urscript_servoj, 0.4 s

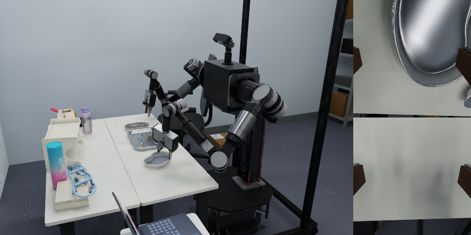R joints 132 -63 -88 -115 37 144 15, 390 -479 55, 19 -1 -98, -2 -100 1, 74. L joints -134 -77 137 -107 -60 107 -98, 490 238 70, -5 -33 -94, 51 -82 26, 74. Camera 945 1677 829, -32 -88 -34, -94 34 0
servoj([2.3072, -1.1063, -1.5304, -2.0079, 0.6402, 2.5057, 0.2660]) # right
rq_move(0) # right
servoj([-2.3420, -1.3383, 2.3843, -1.8709, -1.0393, 1.8611, -1.7054]) # left
rq_move(0) # left

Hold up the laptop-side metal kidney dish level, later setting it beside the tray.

servoj([-2.3438, -1.3300, 2.4030, -1.8716, -1.0615, 1.8381, -1.7502]) # left
